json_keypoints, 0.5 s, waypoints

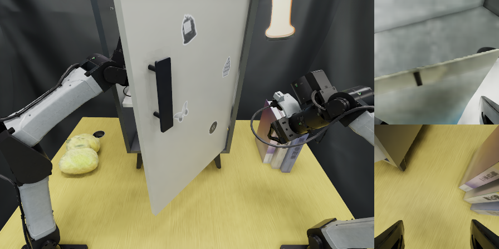R 254 -294 292, 56 18 -81, 43 -89 10, 59. L 397 90 406, 84 -33 -44, -37 -93 -2, 74. Camera -248 1 713, 79 -1 -62, 0 -100 1
{"right": {"points": [186.3, -315.6, 388.6, 236.6, -258.1, 287.9, 271.2, -329.2, 295.9]}, "left": {"points": [296.3, 129.3, 458.2, 379.6, 46.6, 404.9, 414.2, 134.0, 406.4]}}

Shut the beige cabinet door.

{"right": {"points": [109.2, -239.1, 376.7, 171.5, -163.1, 304.4, 201.0, -195.2, 309.4]}, "left": {"points": [190.9, 193.3, 476.3, 270.9, 103.6, 429.8, 311.2, 188.6, 430.1]}}
